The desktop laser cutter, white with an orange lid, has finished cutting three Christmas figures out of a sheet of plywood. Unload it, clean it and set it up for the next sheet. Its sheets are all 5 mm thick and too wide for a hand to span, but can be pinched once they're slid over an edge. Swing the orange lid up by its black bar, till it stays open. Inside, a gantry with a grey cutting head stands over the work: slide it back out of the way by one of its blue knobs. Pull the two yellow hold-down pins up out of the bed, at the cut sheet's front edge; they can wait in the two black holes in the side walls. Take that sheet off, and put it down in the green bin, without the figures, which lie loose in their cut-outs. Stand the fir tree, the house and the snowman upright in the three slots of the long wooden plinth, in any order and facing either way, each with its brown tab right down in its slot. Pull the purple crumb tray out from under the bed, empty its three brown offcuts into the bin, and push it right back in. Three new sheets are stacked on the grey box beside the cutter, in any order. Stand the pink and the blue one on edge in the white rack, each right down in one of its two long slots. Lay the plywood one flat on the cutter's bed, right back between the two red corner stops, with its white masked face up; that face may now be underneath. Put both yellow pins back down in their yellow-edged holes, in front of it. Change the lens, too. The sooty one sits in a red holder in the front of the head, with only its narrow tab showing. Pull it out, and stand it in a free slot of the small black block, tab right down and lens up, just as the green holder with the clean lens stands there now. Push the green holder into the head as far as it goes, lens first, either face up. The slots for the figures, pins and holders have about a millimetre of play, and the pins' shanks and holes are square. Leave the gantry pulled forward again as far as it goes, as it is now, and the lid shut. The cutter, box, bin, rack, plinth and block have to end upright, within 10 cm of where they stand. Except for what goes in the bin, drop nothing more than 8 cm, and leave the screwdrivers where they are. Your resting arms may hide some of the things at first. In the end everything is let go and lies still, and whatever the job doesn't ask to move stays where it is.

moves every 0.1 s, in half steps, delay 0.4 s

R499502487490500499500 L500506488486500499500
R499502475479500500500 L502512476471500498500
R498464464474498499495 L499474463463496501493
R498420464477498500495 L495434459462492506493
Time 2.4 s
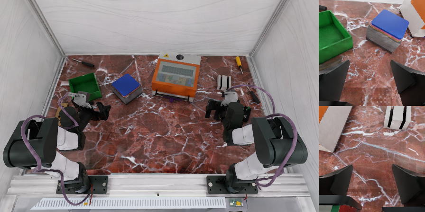C559 R574704373497539592600503502090 L433695370531520593595484472089

R492372458480496498490 L491386441459488517487
R487356443477494497494 L490372416449484528492
R481362416469490495486 L496380391440484533482
R475372399464488493490 L495374377439480538486
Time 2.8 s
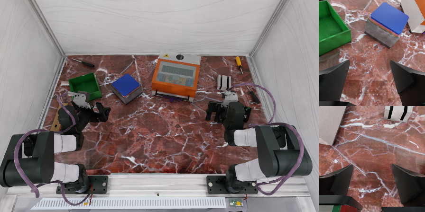C559 R574703369497546589600503502087 L433692367530528591595481475085

R475382394464488493483 L497372381447482536482
R474386397467486491489 L496378394457484534490
R478400411473488493486 L493418421469488525490
R484408426479490492493 L493458448475490517500
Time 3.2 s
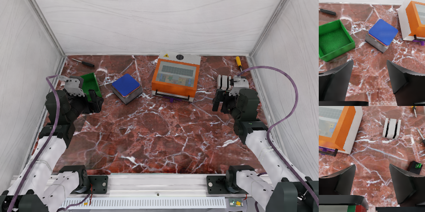C559 R572674365495545589600503504074 L434668362523537590597486481067

R490428448487494494492 L492494470481492511500
R492440467494496494500 L493500483487494505500
R496466481 L492496491495494503500
R500482488 L495486496
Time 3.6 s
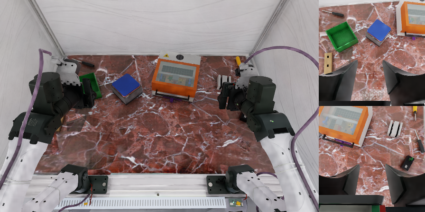C559 R567652353489552585599502512056 L437643351516548586599497484052

R503486494 L497480499
R503484498 L500476500505498497500
R503480501 L501478502505498497500
R501480502 L501486502
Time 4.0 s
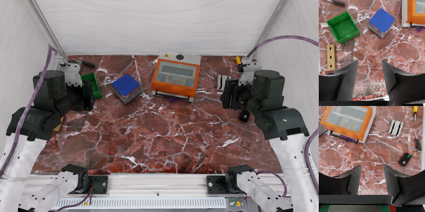C559 R565644349487555583599501515051 L436645348512556582599500485051

R501480502 L501496502
R501488502
R500494500
hold
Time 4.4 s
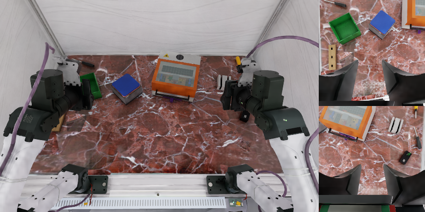C559 R565645348488557581599501514051 L436643348511555583599500487051

hold
hold
R497500511508494490500
R493500523516490479500
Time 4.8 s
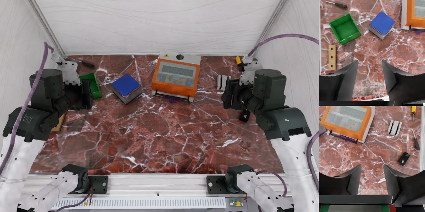C559 R565643348488555583599500514051 L436643348511555583599499487051

R478514538525480464500
R467532550532472451500
R451556559536464439500
R442560567542460429500
R431560573551456424500
R426558576555456424500
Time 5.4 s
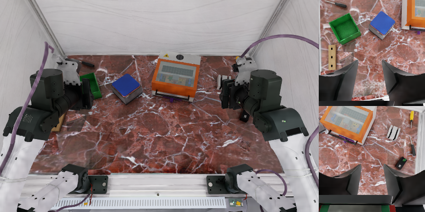C559 R562643350487551585597489521051 L436643348511555583599499487051

R424558577559458423500
R422554573563458426500
R422552569562460429505
R425552562561462434505
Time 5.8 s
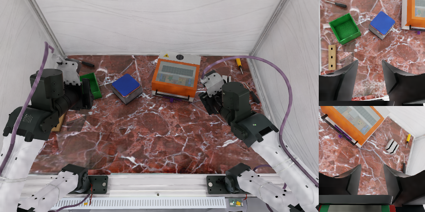C559 R553655355482546587583460539051 L436643348511555583599499487051

R434546553555466444500
R442544543549470453500
R458532539538478466500
R468528537529484478500
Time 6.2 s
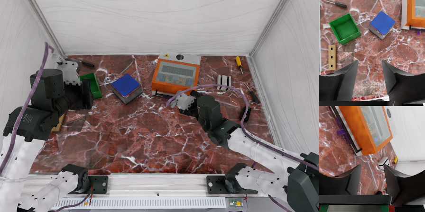C559 R540672364475539589548425546051 L436643348511555583599499487051

R483520533520490491495
R486514531513494499495
R487506533512496505493
R486500539510498508500
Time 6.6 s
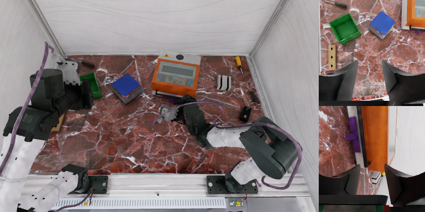C559 R530689372470534589511408539055 L436643348511555583599499487051

R487502538510498508495
R490508534506498506500
R493502523504498507500
R497496515504498507500
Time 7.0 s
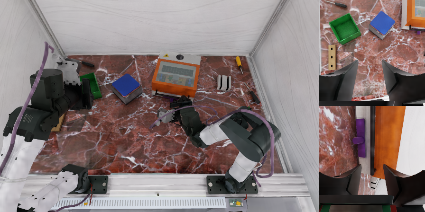C559 R528695375470533589504407536049 L436643348511555583599499487051

R498488508504498507500
R500488507504498507500
R500490507504498507500
R500490507504498507500
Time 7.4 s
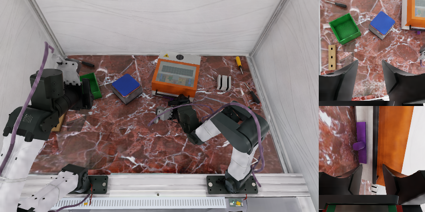C559 R526698379470533590504407535045 L436643348511555583599499487051

R500490504503498505500
R499494503
hold
hold
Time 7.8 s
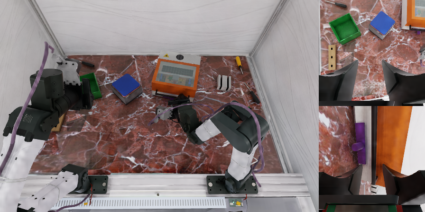C559 R526697380470532590505406535045 L436643348511555583599499487051

hold
hold
hold
R502502499500502500465
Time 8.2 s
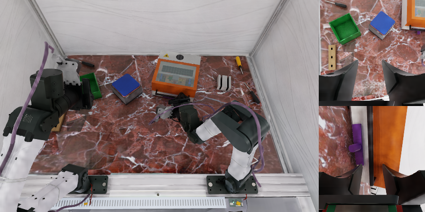C559 R526696380468530590507406534045 L436643348511555583599499487051

R502502499500502500465
R502502499500500500475
hold
R502500499500500500500
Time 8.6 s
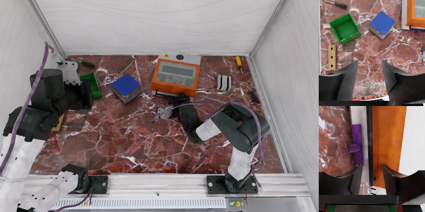C559 R526696380468530590507406534040 L436643348511555583599499487051

R505504497499502498500
R505496493495502496500
R504486486493502495500
R502462480489500493500
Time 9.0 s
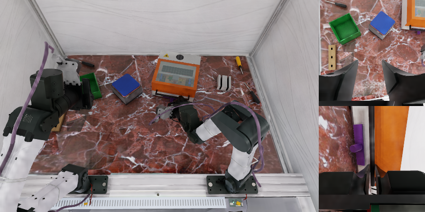C559 R526697380468531590506406534011 L436643348511555583599499487051

R504438479487500494500
R506410487487502494500
R508392498488502495500
R508378514491502496500
R505364527
R507354547499502503500
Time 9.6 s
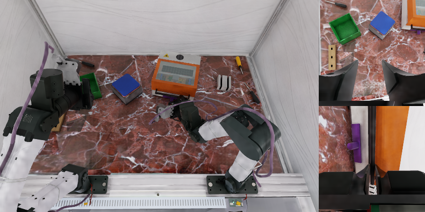C559 R526693379467534588505407538011 L436643348511555583599499487051

R510340564506502506500
R513328585512502509495
R500500500500500500495
R500500500500500500500
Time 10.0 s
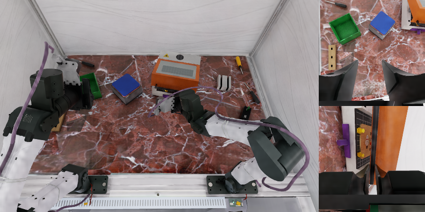C559 R526679377467544584501412547012 L436643348511555583599499487051

R503526489
R503520489
R504518491
R504516491499500494490
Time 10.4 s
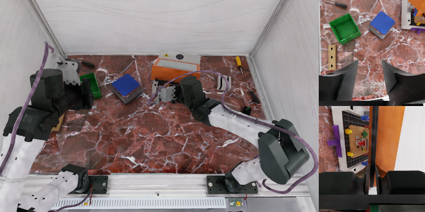C559 R526671381467546582504414550012 L436643348511555583599499487051

R504516491498500492490
R504516491498500492504
R504516491498500492500
R504516491498500492500
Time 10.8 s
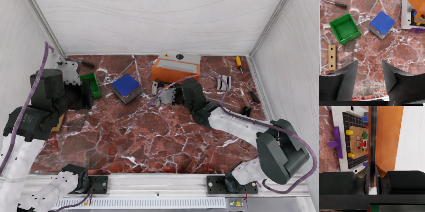C559 R526672381466544583505413548011 L436643348511555583599499487051

R504516491498500492490
R502514492498500492490
R502514492496500493504
R503514494496500493500
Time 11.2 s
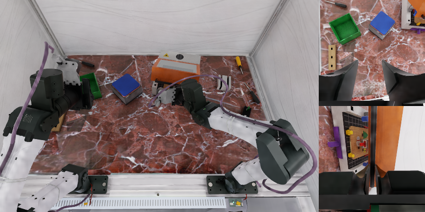C559 R526672381466543583506412548011 L436643348511555583599499487051

R503514494496500493500
R503514494494498494500
R503514494494498494500
R503514494494498494490
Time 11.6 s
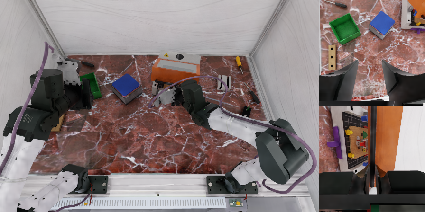C559 R526672381466543584506412547011 L436643348511555583599499487051

R503514494494498494490
R503514494494498494504
R503514494494498494500
R503512494494498494500
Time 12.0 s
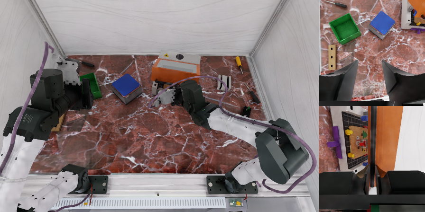C559 R526672381467543584506412547011 L436643348511555583599499487051

R503512494494498494500
R503512494494498494500
R503514494494498494490
R503514494494498494490
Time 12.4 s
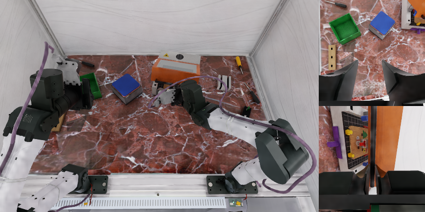C559 R526672381467543584506412547011 L436643348511555583599499487051

R503514494494498494504
R503512494494498494500
R502514492494498494500
R503512494494498494500
R505502497494498494490
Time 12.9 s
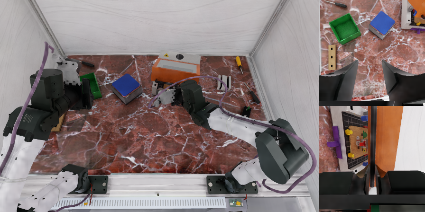C559 R526672381467543584506412547011 L436643348511555583599499487051

R508494498493498492490
R510476506493498492504
R512458512496498493500
R513438522499498494490
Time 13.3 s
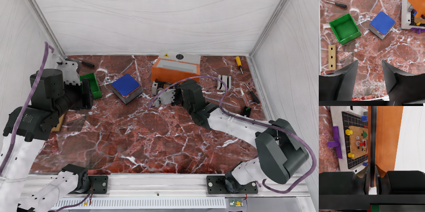C559 R526672381467543584506412547011 L436643348511555583599499487051

R514420531503500498490
R512402544507498500490
R515386556514500504490
R516376572519500505490
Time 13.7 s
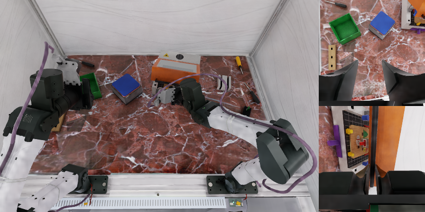C559 R526672381468546583503413549012 L436643348511555583599499487051

R519368584525502506490
R520368597527502507490
R523370610528502509490
R525382618527502507490
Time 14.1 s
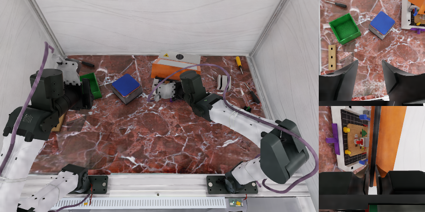C559 R526667382468551580501416555012 L436643348511555583599499487051

R524402616520500507490
R523428610514498504490
R523448602506496503490
R521464599503494501504
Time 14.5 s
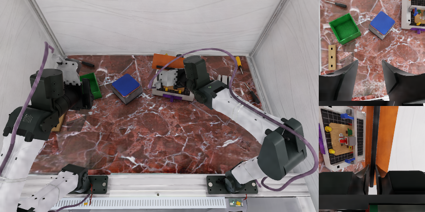C559 R528654390469548582503414552012 L436643348511555583599499487051

R520474597498492501500
R520484597498492501500
R521492595495492503490
R519500588495494503490
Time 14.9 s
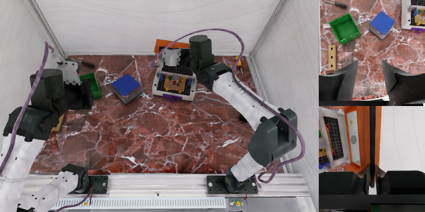C559 R530642403470542586507411545011 L436643348511555583599499487051

R519506584495494503504
R518512578495494503500
R516516572495492503500
R517516564495492503500
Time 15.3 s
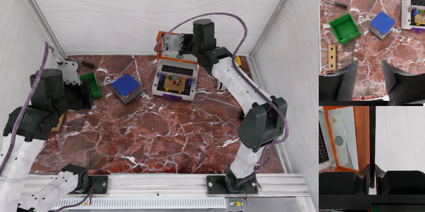C559 R534636418471541586507411544011 L436643348511555583599499487051

R516514558496494505500
R512514540496494505490
R508514525496494505490
R506514515496492505504
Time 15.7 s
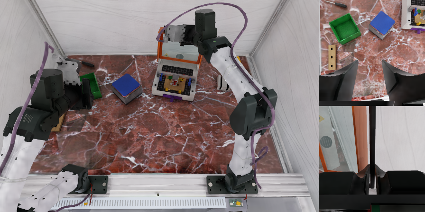C559 R536635428471541587507410544011 L436643348511555583599499487051

R505514513496492505500
R506514515496492505500
R506514515496492505500
R504514511496494505500
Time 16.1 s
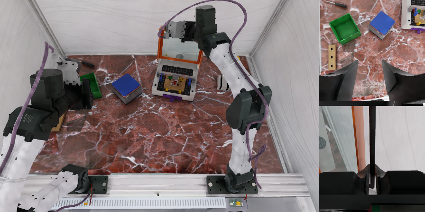C559 R537636433472541587507411544010 L436643348511555583599499487051

R504512507495496503500
R504512502
R503512501
R503512498
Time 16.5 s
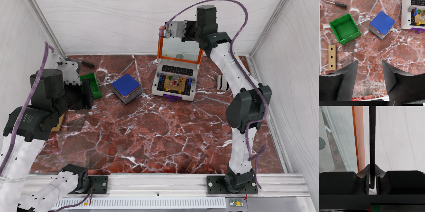C559 R537636434470541586507411544011 L436643348511555583599499487051

R503510498
R503510498
R503510498
R503510498
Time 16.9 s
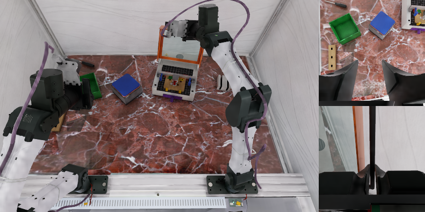C559 R537636435467540585507411545010 L436643348511555583599499487051

R503510498
R503510498
R503510498
R503510498
R502510499497502499514 L508494521504498500500
R502508499497502499512 L518488543511496498500
R499506498498502501509 L543490574513494499495
L564492597517492497495
L594504609516490495494
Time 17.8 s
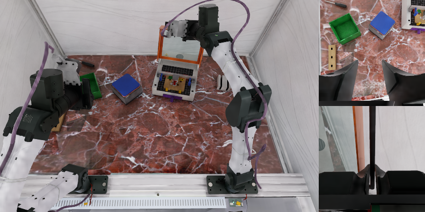C559 R537636435467540585507411545011 L436643348511555583599499487051

L613508614519488493500
L628512608519488493500
L634506602522488490500
L637502598523488489500
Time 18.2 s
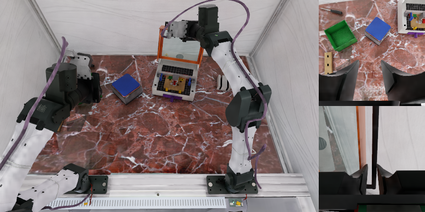C559 R537637435467542585506411546021 L442643355513553584599501484046

L639496599524488486500
L642498595522490487495
L644504592522490487495
L643510585521492488495
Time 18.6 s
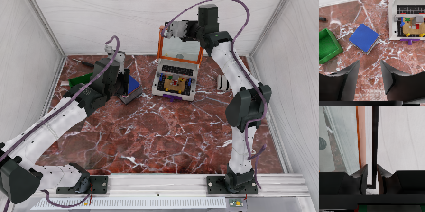C559 R537637435467542585506411546021 L467655371514554583598504481044

L643516578521492488500
R498502497 L633518568521492488500
R498502497 L625518559520492486500
R503496485 L596520534520494486500
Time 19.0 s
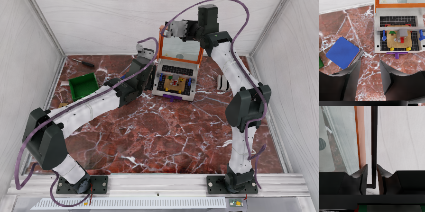C559 R537637435468541585507411546021 L488662382516550585598504480040

R507490473 L573522513520494483500
R511480456 L543530498517494485500
R517470446 L526542494515494489500
R519464445 L509552507507494496500
